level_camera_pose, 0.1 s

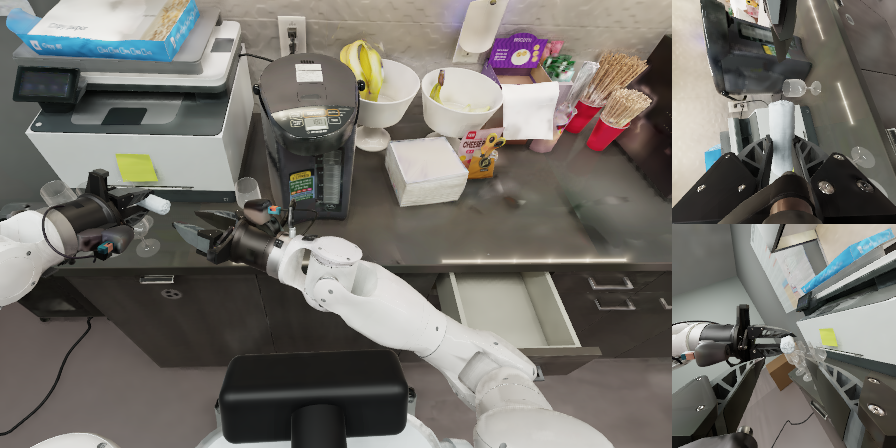R -229 508 398, -93 -1 38, 33 47 82, 49. L -320 509 442, 34 48 81, -19 88 -44, 17. Camera 756, 3 79 62, 100 -4 0
R443627349407499538533547582049 L420627360534548581481588456017

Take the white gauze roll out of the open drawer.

R443628350408500539535548581050 L420627360534548581481588456000
